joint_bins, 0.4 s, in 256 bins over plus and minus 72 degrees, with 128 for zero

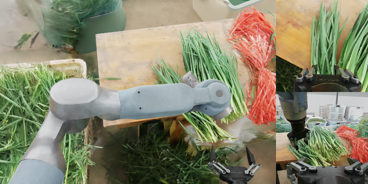R joints -97 78 34 128 9 -15 -4, 416 -213 113, 95 15 -29, 16 -99 2, 104. L joints -16 -87 63 -69 -148 -31 -78, 577 -71 38, 38 11 -92, 71 -67 21, 39. Camera 125 20 913, 46 10 -88, 21 -98 0

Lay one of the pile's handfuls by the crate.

128 128 128 128 128 128 128 255 130 128 128 130 128 129 130 93
